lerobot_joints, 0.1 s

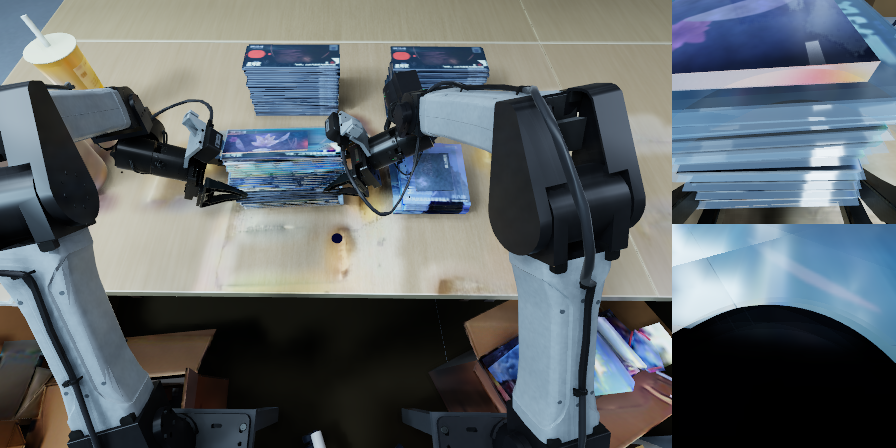R joints 14 136 99 -39 -60 -72, 428 29 56, -10 87 -49, 99 10 -2, 74. L joints 15 138 100 -73 61 112, 416 193 57, 7 -89 -45, -100 -8 2, 73. Camera 61 10 544, 47 1 -88, 1 -100 0
{"right_j1.pos": 14.4, "right_j2.pos": 136.2, "right_j3.pos": 99.2, "right_j4.pos": -39.2, "right_j5.pos": -59.9, "right_j6.pos": -72.5, "right_grip.pos": 76, "left_j1.pos": 15.2, "left_j2.pos": 137.6, "left_j3.pos": 100.1, "left_j4.pos": -73.1, "left_j5.pos": 60.8, "left_j6.pos": 112.3, "left_grip.pos": 74}

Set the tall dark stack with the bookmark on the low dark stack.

{"right_j1.pos": 14.4, "right_j2.pos": 136.2, "right_j3.pos": 99.2, "right_j4.pos": -39.2, "right_j5.pos": -59.9, "right_j6.pos": -72.4, "right_grip.pos": 55, "left_j1.pos": 15.2, "left_j2.pos": 137.6, "left_j3.pos": 100.1, "left_j4.pos": -73.0, "left_j5.pos": 60.7, "left_j6.pos": 112.2, "left_grip.pos": 55}
